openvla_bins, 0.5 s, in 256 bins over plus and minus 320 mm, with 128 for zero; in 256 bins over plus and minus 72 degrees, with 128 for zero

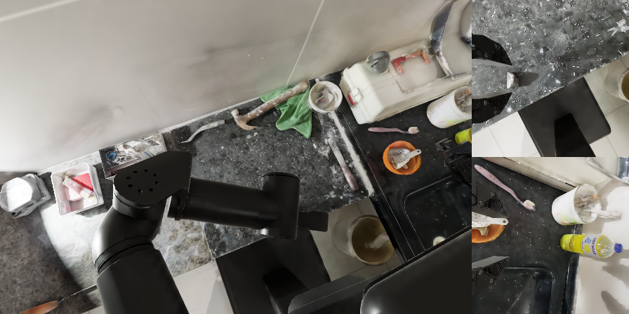R 640 -3 776, 44 -7 90, 50 85 -18, 60. L 111 191 830, 6 23 97, -13 97 -22, 41. Camera 894, 2 -22 -97

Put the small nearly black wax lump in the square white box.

128 128 128 128 128 128 150 129 130 138 128 128 126 104
